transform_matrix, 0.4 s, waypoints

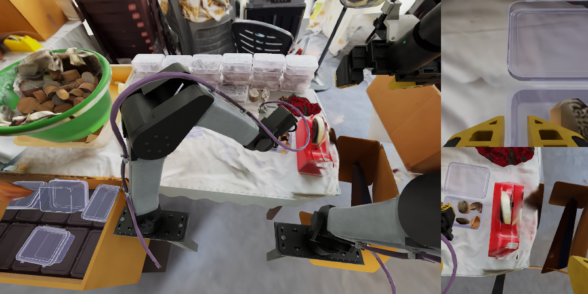R 275 -279 304, 43 -1 -90, 0 -100 1, 93. L 342 -91 42, 73 -9 -67, -13 -99 -1, 13. Camera -87 -14 550, 57 11 -82, 11 -99 -6
right matrix: 0.902 0.001 0.433 0.275 0.004 -1.000 -0.006 -0.279 0.433 0.008 -0.901 0.304; gripper: 0.093
left matrix: 0.666 -0.130 0.734 0.342 -0.095 -0.991 -0.089 -0.091 0.740 -0.010 -0.673 0.042; gripper: 0.013

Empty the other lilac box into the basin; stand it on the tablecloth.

left matrix: 0.679 -0.141 0.720 0.339 -0.107 -0.990 -0.092 -0.088 0.726 -0.014 -0.687 0.036; gripper: 0.000
